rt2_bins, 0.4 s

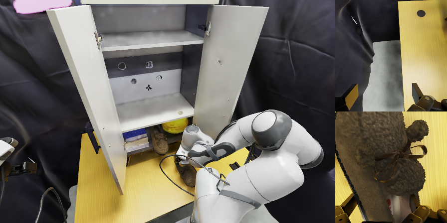R 355 -387 48, 9 1 -100, 20 98 3, 88. L 343 359 379, 45 0 -89, 0 -100 0, 88. Camera -163 -66 940, 75 -29 -60, -36 -93 0

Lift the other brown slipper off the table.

0 130 140 136 128 128 128 0 128 128 128 128 128 128 0
